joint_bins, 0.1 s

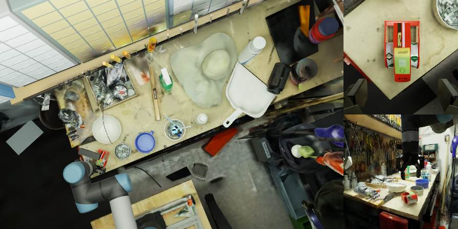R joints -183 -98 116 -108 -90 36, 422 109 140, 0 0 -100, -64 -77 0, 71. Camera 411 -288 1550, 7 -2 -100, -38 -93 0

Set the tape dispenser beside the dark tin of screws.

128 128 127 129 128 128 255
